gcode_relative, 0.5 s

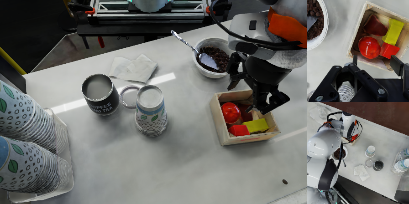R 520 224 116, 0 0 -100, 89 46 0, 62. Camera 745 21 532, -46 -1 -89, 0 100 -2

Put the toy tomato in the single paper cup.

G91 G1 X1.0 Y0.5 Z-17.3 A0.1 B0.0 C2.1 S62.4
